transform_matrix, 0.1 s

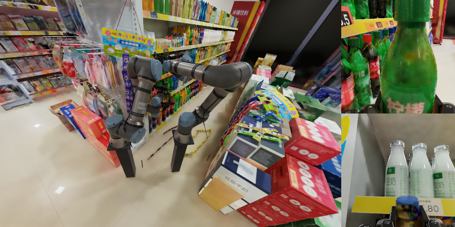R 479 -40 1117, 60 71 36, 76 -65 2, 33. L 455 -148 773, 89 -40 -21, -41 -91 0, 62. Camera -576 3 1346, 75 -17 -63, -14 -99 9
right matrix: -0.247 0.761 0.600 0.479 -0.266 -0.648 0.713 -0.040 0.932 0.017 0.363 1.117; gripper: 0.033
left matrix: 0.193 -0.413 0.890 0.455 -0.089 -0.911 -0.403 -0.148 0.977 -0.001 -0.212 0.773; gripper: 0.062

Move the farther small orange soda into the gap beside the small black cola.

right matrix: -0.299 0.760 0.577 0.487 -0.326 -0.650 0.686 -0.031 0.897 0.017 0.442 1.114; gripper: 0.000
left matrix: 0.193 -0.412 0.891 0.455 -0.089 -0.911 -0.402 -0.148 0.977 -0.002 -0.213 0.773; gripper: 0.022
